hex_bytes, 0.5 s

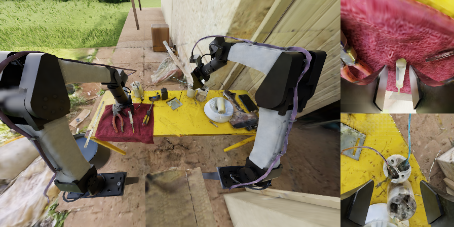R 176 402 493, -53 80 29, 48 1 87, 82. L -243 499 321, 0 100 0, 92 0 39, 37. Camera 515, 2 84 55, 100 -2 0

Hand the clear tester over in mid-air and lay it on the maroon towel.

72B7FCA2D8008008000F380F8016AA7F48108018F3
